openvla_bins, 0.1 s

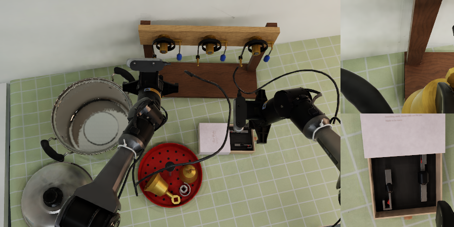R 223 23 941, -20 23 95, 5 -97 24, 14. L -50 -103 925, 1 -48 88, 100 2 0, 11. Camera 987, 0 -34 -94

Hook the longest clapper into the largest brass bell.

130 128 129 125 129 126 34 128 128 128 129 127 129 0
